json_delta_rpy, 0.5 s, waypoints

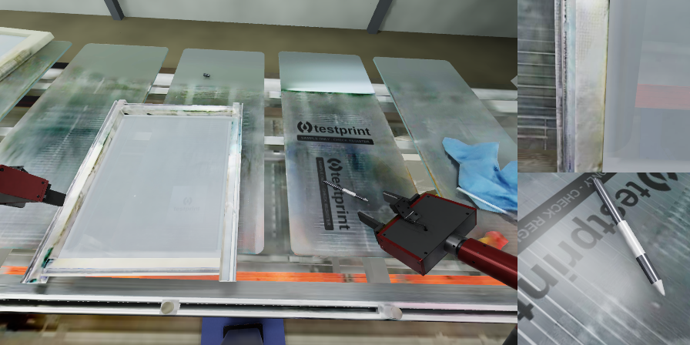R 390 -346 98, 70 31 -64, 52 -84 17, 74. L 437 427 110, 18 -3 -98, -1 -100 3, 73. Camera 227 -34 548, 51 -6 -86, -6 -100 4

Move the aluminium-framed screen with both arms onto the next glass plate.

{"right": {"position": {"x": 73.4, "y": 109.8, "z": -5.1}, "rotation": {"roll": 0.3, "pitch": 13.8, "yaw": 7.4}, "grip": 0.86}, "left": {"position": {"x": 74.8, "y": 2.6, "z": -16.7}, "rotation": {"roll": 0.5, "pitch": -12.7, "yaw": -0.9}, "grip": 0.86}}
